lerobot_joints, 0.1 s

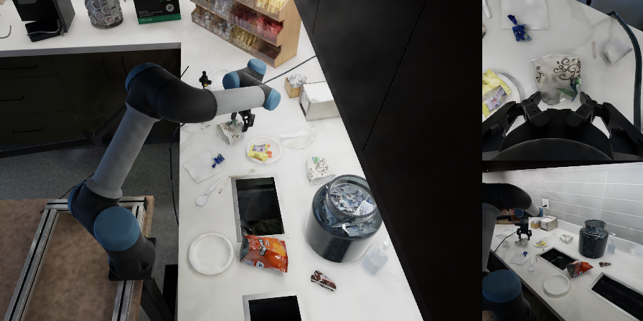R joints -135 -43 70 -100 -85 195, 375 598 32, -26 -14 -96, -49 87 1, 85. Camera 327 -510 1128, 4 64 -77, 100 -4 1
{"j1.pos": -134.7, "j2.pos": -43.1, "j3.pos": 69.5, "j4.pos": -100.1, "j5.pos": -85.3, "j6.pos": 195.3, "grip.pos": 100}

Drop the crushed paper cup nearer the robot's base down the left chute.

{"j1.pos": -134.8, "j2.pos": -43.1, "j3.pos": 69.6, "j4.pos": -100.1, "j5.pos": -85.2, "j6.pos": 195.3, "grip.pos": 95}
